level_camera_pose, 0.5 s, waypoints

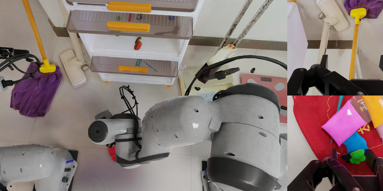R -122 942 141, 6 99 14, -36 15 -92, 53. L -438 564 352, 2 86 50, -100 -2 7, 89. Camera 969, 0 94 33, 100 0 0
R469736285506599514464515408053 L391641338502586550400498507089

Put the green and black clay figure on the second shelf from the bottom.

R469736285506599514464515408054 L390641338502586550400498507089
